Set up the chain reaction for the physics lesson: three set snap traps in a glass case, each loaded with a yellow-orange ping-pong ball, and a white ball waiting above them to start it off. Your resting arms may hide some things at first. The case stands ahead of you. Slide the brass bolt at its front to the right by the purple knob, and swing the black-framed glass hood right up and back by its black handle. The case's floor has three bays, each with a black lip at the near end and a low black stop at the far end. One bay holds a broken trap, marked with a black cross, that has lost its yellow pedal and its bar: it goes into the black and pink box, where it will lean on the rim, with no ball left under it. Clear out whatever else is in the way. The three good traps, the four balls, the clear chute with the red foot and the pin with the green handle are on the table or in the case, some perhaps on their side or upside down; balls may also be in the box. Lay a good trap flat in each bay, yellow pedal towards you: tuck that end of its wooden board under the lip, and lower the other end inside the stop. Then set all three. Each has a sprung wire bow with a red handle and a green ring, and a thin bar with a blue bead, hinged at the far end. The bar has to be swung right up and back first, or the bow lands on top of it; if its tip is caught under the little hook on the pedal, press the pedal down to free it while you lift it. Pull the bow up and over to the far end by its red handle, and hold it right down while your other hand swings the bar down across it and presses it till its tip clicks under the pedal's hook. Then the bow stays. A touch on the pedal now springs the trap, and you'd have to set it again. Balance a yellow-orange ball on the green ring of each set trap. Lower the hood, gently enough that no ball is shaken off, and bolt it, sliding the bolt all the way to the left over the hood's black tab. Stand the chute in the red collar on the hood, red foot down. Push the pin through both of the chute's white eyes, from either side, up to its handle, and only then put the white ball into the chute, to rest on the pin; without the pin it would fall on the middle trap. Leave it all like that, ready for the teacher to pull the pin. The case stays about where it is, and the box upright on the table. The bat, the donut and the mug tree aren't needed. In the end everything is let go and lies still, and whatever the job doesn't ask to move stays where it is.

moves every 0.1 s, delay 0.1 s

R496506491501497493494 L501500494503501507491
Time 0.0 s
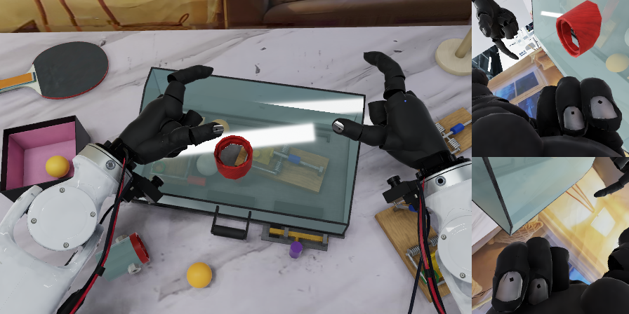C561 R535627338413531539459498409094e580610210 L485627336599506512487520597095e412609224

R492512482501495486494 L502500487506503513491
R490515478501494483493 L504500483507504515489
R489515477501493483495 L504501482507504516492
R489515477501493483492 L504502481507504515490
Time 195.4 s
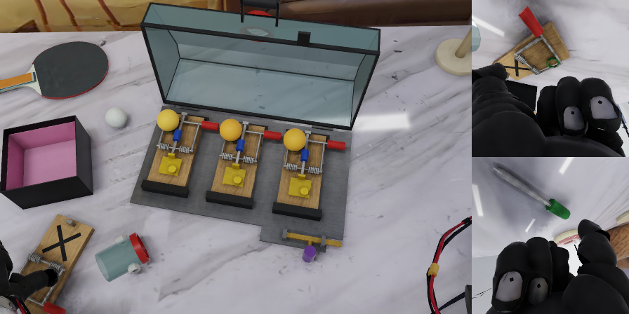C561 R619657327503584554400501504047e565615215 L413653286515591539406500535072e413600175

hold
hold
hold
hold
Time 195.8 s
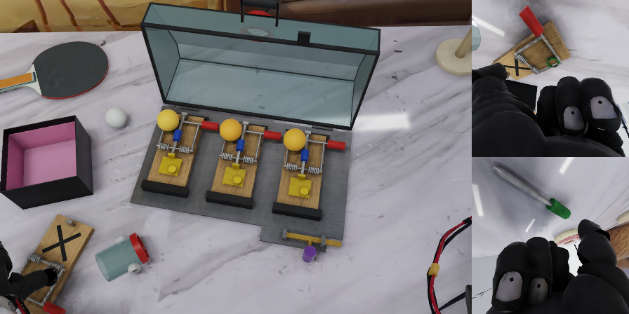C561 R619657327503584554400502504047e565615216 L413653286515591540406500535072e413600175

hold
hold
R499514501500502500500 L500513503
R499525503500503500500 L500523505500501500500
R497523501499502502500 L501520504e525510500
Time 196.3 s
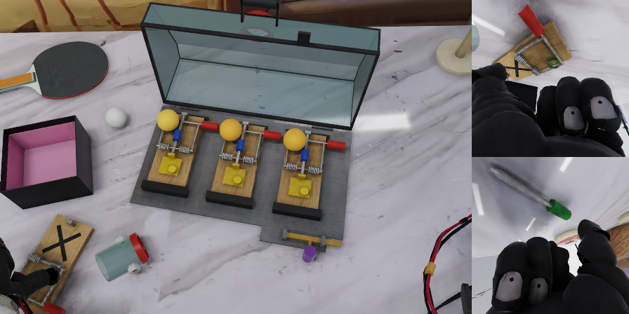C561 R619660328505584554400502505047e564615217 L413656287515590540407500536072e415601175

R499516501 L501516504e529510499
R501513502500501500500 L500517503
R500513501 L499516503
R500510503500501500492 L499513503e518506502
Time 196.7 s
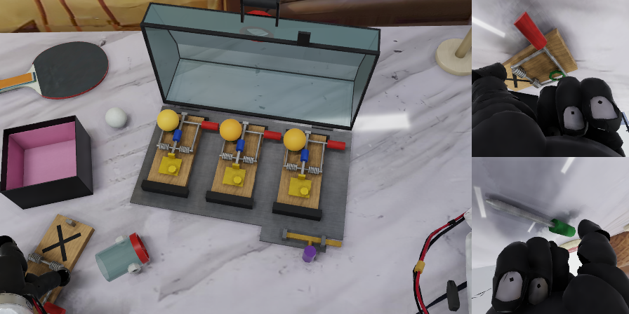C561 R619667328505584553400501507047e561615220 L413663288515591539407500536072e423604175

R500508503500501500492 L500510502e520505501
R500507503 L500509501
R500506503 L499507501
R501503504500500500485 L500504501
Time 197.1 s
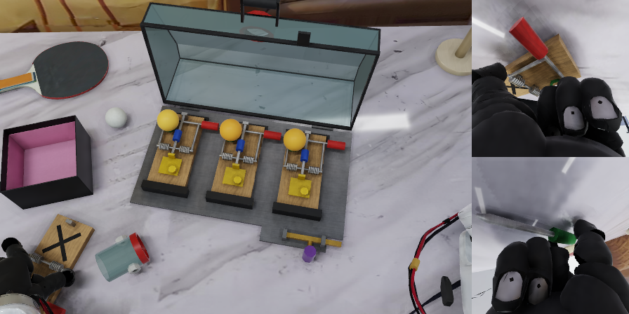C561 R619670330505584553400502507039e561614223 L413667289515591539407500536072e429606176

R500501506500500500485 L500502501e511502500
R501502505 Le513502500
R501503502500500501478 L500501500500500499460
R500503500500500500478 L499501500500500500460
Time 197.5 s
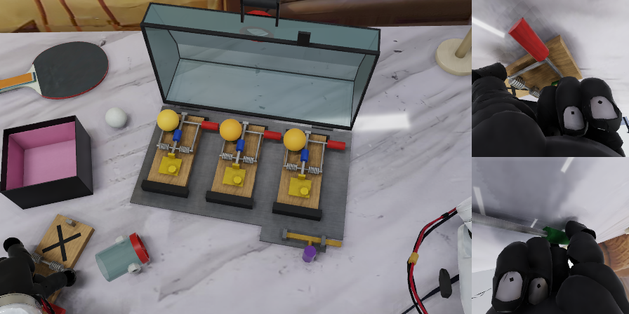C561 R619669332505584554400501507019e561614225 L413667289515591540407500537067e431606176

R501503497499500500489 L500501499500500500460
R501503497499500500489 L500501499500500500460
R501503497499500500489 L500501500499500500460
R500503497
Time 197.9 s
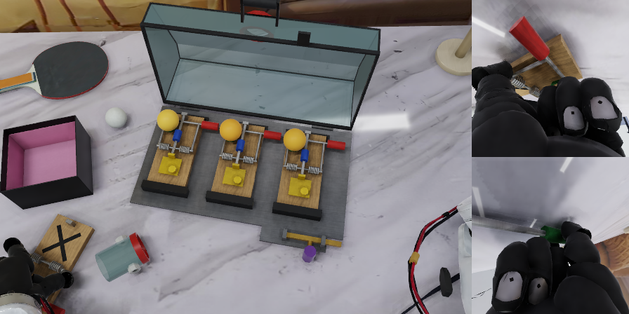C561 R619669333505584555400501507015e561614226 L413667289515591540407500537062e431606176

R500503497
R501503498
R501503498
R500503498
R500503498
R500503498
R500503498
R500503498
R500503498
R500503498
R500503498
R500503498
R497485497499499501490 L500482500
R494467495499498501490 L500464500
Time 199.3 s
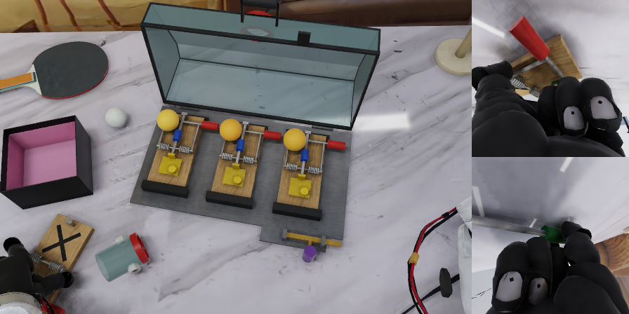C561 R619669332504584553400501507015e561614224 L413666289516591538407501536062e431606176

R483465495502492499490 L498454507501503503490
R473475494503488498490 L497456511500506504490
R468487488501487499490 L497459512499506504490e492503507
R468487489501487500490 L496458514500505504490e495505511
